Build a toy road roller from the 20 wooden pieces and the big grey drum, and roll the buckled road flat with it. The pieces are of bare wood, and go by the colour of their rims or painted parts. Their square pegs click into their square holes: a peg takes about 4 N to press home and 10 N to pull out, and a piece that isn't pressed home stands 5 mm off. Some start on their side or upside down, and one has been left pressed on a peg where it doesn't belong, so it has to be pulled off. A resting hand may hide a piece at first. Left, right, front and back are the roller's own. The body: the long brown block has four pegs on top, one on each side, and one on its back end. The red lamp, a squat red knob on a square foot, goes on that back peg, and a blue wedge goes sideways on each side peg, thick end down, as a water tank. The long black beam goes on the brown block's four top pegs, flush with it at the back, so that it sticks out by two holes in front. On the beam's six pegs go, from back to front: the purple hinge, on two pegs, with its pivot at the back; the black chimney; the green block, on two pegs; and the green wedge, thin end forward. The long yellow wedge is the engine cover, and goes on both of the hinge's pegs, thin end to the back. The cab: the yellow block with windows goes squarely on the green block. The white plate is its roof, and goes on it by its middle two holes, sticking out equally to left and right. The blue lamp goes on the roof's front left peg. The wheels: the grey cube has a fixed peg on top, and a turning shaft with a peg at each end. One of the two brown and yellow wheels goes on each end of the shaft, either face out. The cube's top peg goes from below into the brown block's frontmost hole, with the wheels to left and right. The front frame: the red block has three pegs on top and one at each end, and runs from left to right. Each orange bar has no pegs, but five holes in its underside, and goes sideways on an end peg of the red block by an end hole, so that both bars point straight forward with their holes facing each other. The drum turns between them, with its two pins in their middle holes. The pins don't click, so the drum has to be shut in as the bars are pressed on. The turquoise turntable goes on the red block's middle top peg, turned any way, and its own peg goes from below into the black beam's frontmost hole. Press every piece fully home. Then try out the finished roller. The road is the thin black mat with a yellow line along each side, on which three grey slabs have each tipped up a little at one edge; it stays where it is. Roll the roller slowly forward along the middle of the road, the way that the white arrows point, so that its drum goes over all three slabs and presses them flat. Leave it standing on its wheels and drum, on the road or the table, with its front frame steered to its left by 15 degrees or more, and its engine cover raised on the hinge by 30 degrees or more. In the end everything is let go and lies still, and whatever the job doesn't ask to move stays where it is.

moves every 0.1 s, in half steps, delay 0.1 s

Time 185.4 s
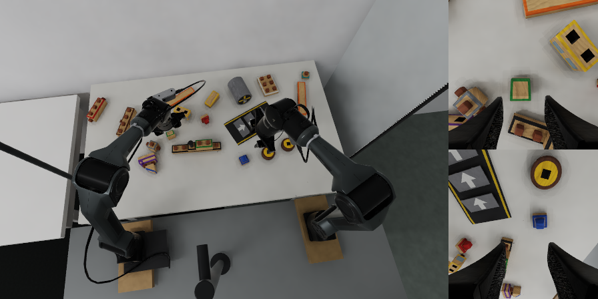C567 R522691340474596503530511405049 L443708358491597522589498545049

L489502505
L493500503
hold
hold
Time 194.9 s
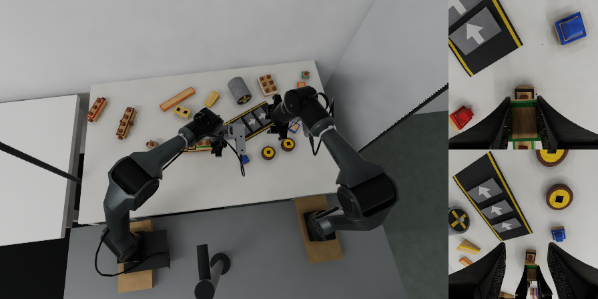C567 R534687351473595512511516402049 L492709345510598515507515401030

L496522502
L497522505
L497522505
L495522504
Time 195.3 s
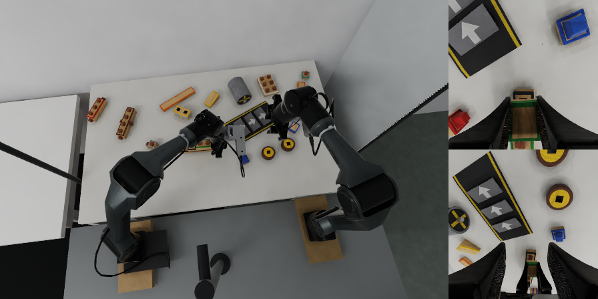C567 R534687351473595512511516402049 L492712345510598515507514401030

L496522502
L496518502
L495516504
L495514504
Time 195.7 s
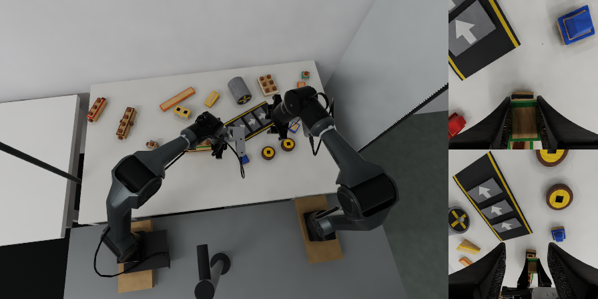C567 R534687351473595512511516402049 L492714345510598515507514401030

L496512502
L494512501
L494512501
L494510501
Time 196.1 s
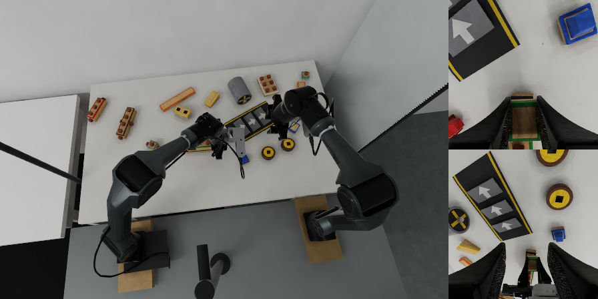C567 R534687351473595512511516402049 L492716345510598515507514401030

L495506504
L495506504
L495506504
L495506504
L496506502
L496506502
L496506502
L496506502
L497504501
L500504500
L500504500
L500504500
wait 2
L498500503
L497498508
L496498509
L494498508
